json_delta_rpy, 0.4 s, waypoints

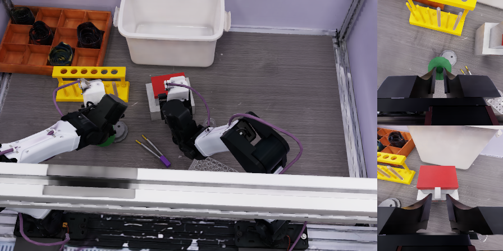R 375 -14 99, 94 20 -27, 22 -98 2, 39. L 273 192 113, 71 22 -67, 28 -96 -1, 19. Camera -391 -88 1284, 50 2 -87, 5 -100 0

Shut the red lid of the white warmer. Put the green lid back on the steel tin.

{"right": {"position": {"x": 1.4, "y": 5.1, "z": 6.6}, "rotation": {"roll": 0.7, "pitch": -0.9, "yaw": 0.5}, "grip": 0.46}, "left": {"grip": 0.00}}
